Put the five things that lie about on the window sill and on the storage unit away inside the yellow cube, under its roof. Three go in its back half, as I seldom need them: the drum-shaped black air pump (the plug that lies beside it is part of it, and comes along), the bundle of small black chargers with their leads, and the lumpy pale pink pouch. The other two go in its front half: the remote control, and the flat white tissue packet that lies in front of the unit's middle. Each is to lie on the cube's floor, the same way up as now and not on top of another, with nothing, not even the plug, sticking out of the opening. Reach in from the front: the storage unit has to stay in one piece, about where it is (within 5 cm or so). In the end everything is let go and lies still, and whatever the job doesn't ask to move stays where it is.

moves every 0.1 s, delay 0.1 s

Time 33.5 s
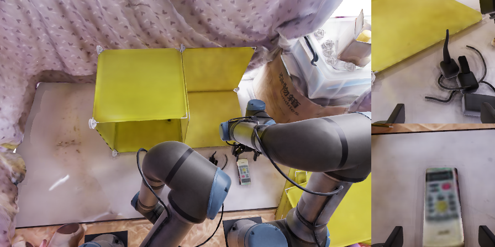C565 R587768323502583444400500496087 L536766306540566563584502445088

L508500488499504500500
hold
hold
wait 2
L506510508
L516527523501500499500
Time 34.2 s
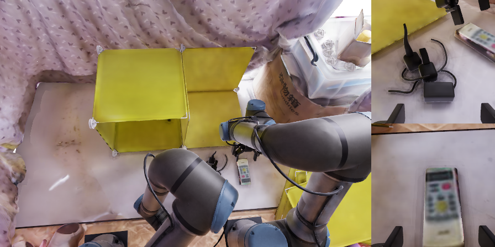C565 R587768323502583444400500496087 L542767299546567558579500438088

L521535529502501499500
L512524519
L503508506
L499500500
hold
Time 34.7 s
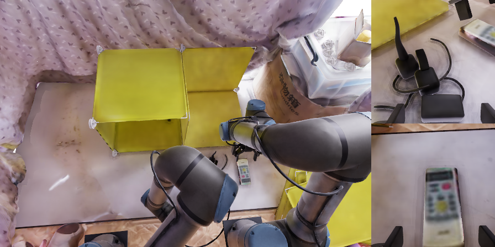C565 R587768323502583444400500496087 L547776306547566559578500438088

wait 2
L500500500500500500460
L500500500500500500460
L500500500500500500460
L500500500500500500460
L500500500500500500460
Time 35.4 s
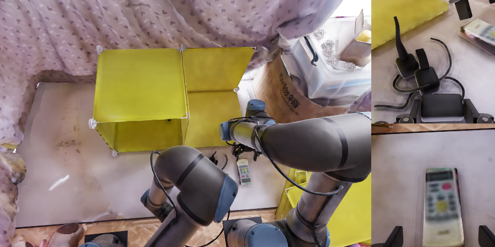C565 R587768323502583444400500496087 L547776306547566559578500438051

L500500500500500500460
L500500500500500500460
L491494502499497501460
L466480504498490504490
L432463503496481507490
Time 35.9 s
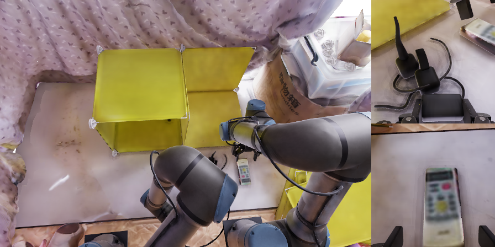C565 R587768323502583444400500496087 L545774307545567560579501439049

L405451496495474510490
L396450486495473511490
L406457480497476510490
L435472482498484506490
L469487491499492503490
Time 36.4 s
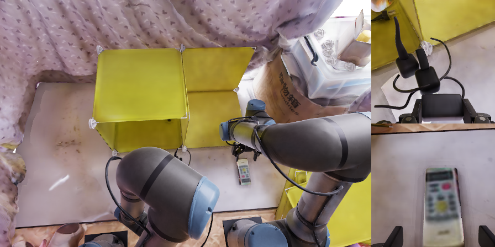C565 R587768323502583444400500496087 L505755302511575565595511471049

L492497498
hold
hold
hold
L496503516501496500490
L480511556502485499490
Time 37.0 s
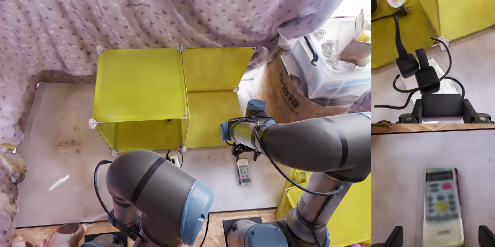C565 R587768323502583444400500496087 L500753301507575565596512476049

L452521606503471499490
L418525639504461499490
L437516594503473500490
L424512586503474500490
L418509577502475501490
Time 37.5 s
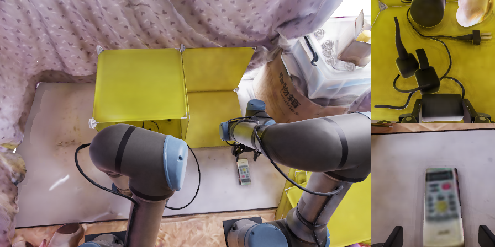C565 R587768323502583444400500496087 L476761344480572566598512517049

L412508578503474501490
L457504532501488500490
L489502507500497500490
hold
hold
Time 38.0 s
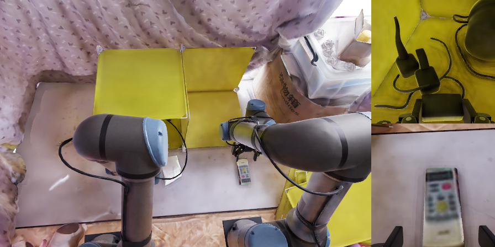C565 R587768323502583444400500496087 L453763365464571561591512540049

hold
L492508524503501497490
L474522564509503493490
L463528578512504492490
L474519548508503496490
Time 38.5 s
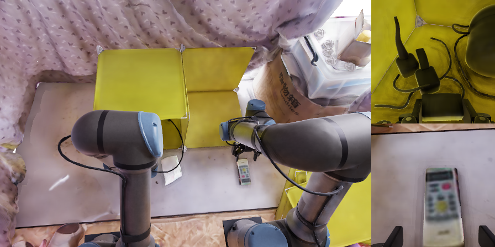C565 R587768323502583444400500496087 L448767378469568566592504539049

L492507513503501499490
hold
hold
hold
hold
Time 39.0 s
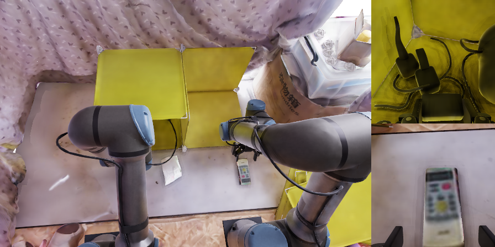C565 R587768323502583444400500496087 L444770386472565570593500537049

L500500500500500500539
L500500500500500500539
L500499500500500500539
L500499500500500500530
L500500500500500500517
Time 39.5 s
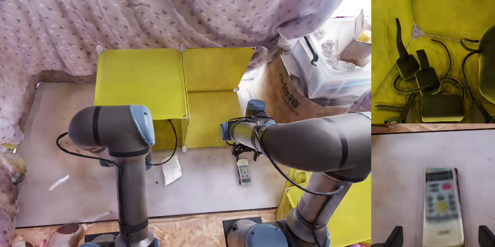C565 R587768323502583444400500496087 L444770386472565570593500537077

hold
hold
hold
L510489487
L531467458499499501500
L547448429499498503500
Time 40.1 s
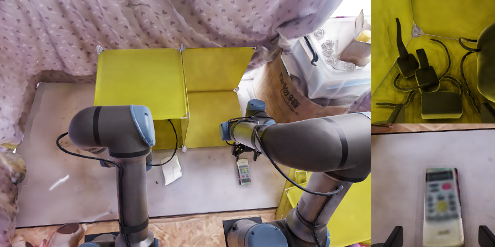C565 R587768323502583444400500496087 L446768383471565570593500537088

L540452432500498503500
L519475463
L504493490
hold
hold
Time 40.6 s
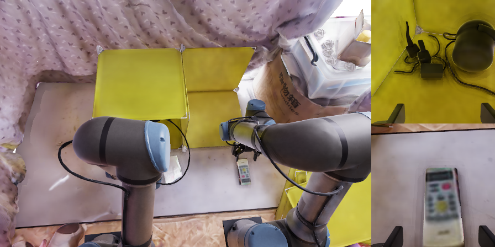C565 R587768323502583444400500496087 L458754364468565569592503539088

hold
L513504491498501499500
L545516468494505496500
L580529435489508493500
L593535411487510492500
L580532407487509494500
L550521430491507497500
